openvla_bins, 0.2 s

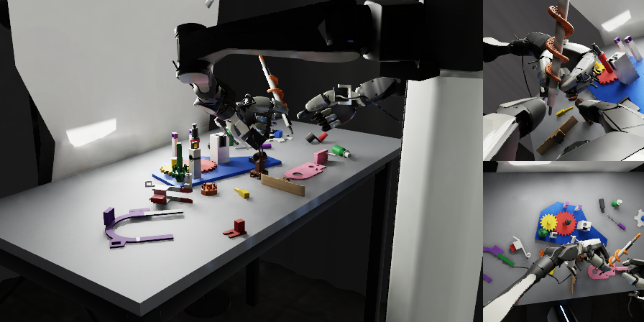R 172 -133 1507, -88 16 -45, -37 37 85, 34, tips -12 -101 80, -12 -42 86, -23 -74 14, -41 -74 7, -58 -73 -5. L 110 -126 1459, 95 -27 16, -3 44 90, 14, tips 14 -91 76, 14 -51 76, 18 -72 14, 35 -73 4, 53 -71 -3. Camera 492, 0 -95 -31

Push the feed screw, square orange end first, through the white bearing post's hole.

125 133 116 116 131 136 85 128 128 128 128 128 128 128 128 128 128 128 128 128 128 128 128 127 124 128 128 128 0 128 128 128 128 128 128 128 128 128 128 128 128 128 128 128
